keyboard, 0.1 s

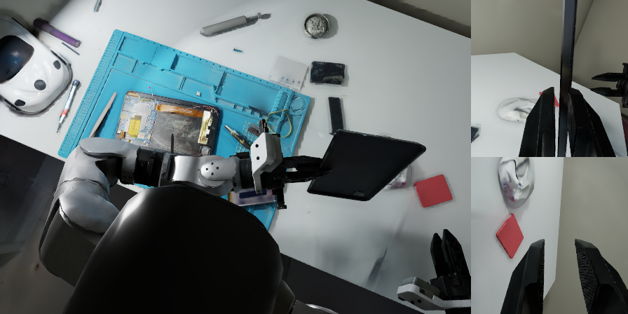R 342 600 -41, -2 31 95, 6 -95 31, 23. L 138 550 73, 99 -10 7, 4 -32 -95, 7. Camera 709, 0 99 16, 100 0 0

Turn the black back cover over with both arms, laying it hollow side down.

R> r1 L> x7
